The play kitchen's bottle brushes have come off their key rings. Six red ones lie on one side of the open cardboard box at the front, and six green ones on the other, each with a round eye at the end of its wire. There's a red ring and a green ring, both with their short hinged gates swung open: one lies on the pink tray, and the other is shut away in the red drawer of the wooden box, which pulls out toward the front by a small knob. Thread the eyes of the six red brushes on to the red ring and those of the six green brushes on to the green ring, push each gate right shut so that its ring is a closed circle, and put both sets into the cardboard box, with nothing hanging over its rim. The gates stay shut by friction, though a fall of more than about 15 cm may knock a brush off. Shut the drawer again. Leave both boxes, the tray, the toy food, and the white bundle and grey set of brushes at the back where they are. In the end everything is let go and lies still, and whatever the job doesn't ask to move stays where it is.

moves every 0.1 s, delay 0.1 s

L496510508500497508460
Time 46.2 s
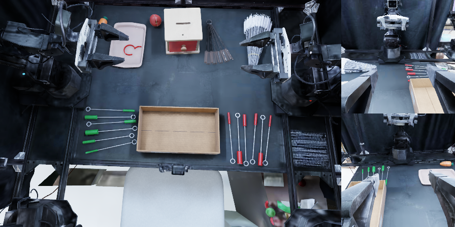C576 R551631325400499504504501600065 L473627329600497492492493401065

L492521516500494515460
L487534529500489525472
L484539538500485531491
L481541543498483535500
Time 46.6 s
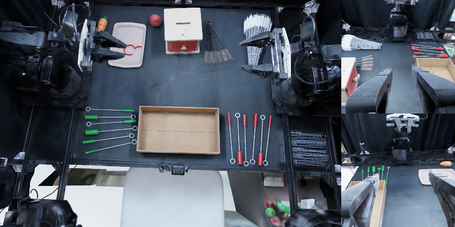C576 R551631325400499504504501600065 L470638335598520499501492400025

L480541543497483535500
L480542543494482535500
L480543542493482536500
L481542541491483535500
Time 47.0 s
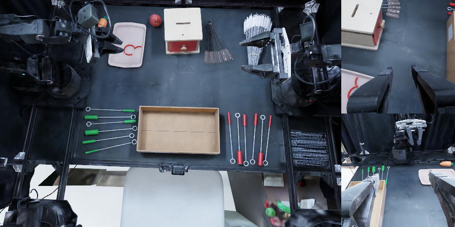C576 R551631325400499504504501600065 L463656349577561516524494403024

L481542541489483534500
L481542541486483532500
L482541540485484532500
L488543535484487531500
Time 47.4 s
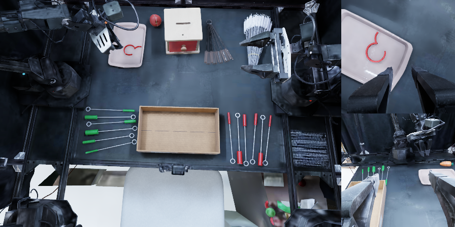C576 R551631325400499504504501600065 L455676364534593516548497412024

L494544530483490529500
L500535521486495522500
L503526515490498515500
L505511509495500507500
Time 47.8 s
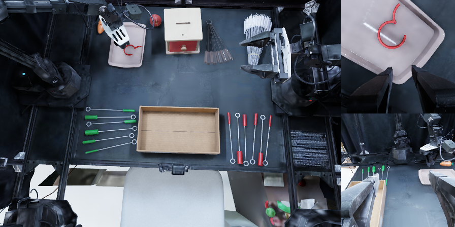C576 R551631325400499504504501600065 L454690371503600501555499417024

L504501507
L504494506
L503494506
L503494506
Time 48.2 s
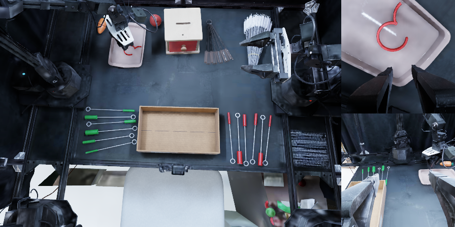C576 R551631325400499504504501600065 L454693371497600498555499417024

L503494506
L502494504
L501496503
L501497501
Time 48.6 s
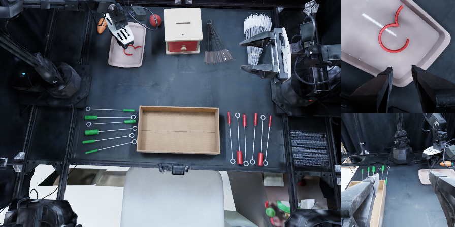C576 R551631325400499504504501600065 L455692372498600498555499417024

L501497501
L501498501
hold
hold
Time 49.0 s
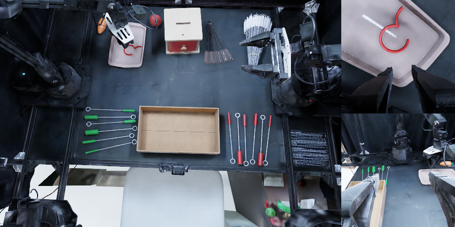C576 R551631325400499504504501600065 L455691373499600499555499417024

hold
L499507506500499500500
L498514512500497500500
L496522518500496500500
L495527520500496501500
L495525517499496501500
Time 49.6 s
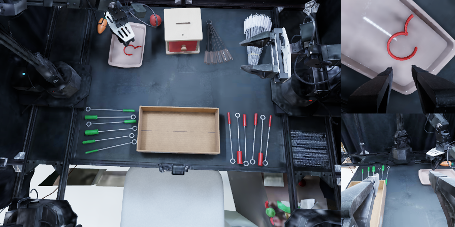C576 R551631325400499504504501600065 L455695377501600500558499418024

L495523515499497501500
L497519509
L498516503
L499514499
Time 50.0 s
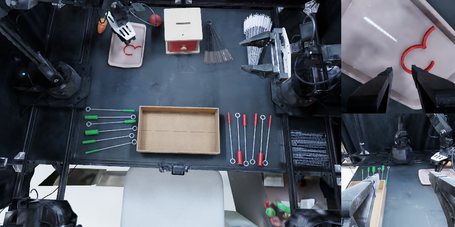C576 R551631325400499504504501600065 L454702383501600500561499421024

L497515497
L496516497
L495516495
L494513494498500503500
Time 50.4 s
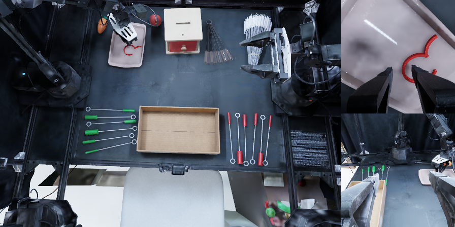C576 R551631325400499504504501600065 L456705384502600501561499420024

L494509494498500503500
L494507494498500502500
L494506494
L494506494
L494506494
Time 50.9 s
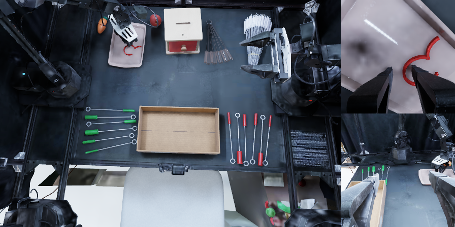C576 R551631325400499504504501600065 L455706384501600500560499420024

L495506495
L497504497
L498502498
hold
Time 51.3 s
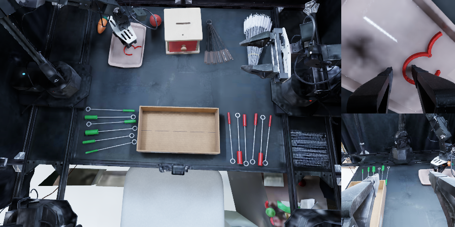C576 R551631325400499504504501600065 L454707382500600499560499420024

hold
hold
L500501500
L500502500
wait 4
L500501500500500501475
L500501500500500501475
L501501498500500500487
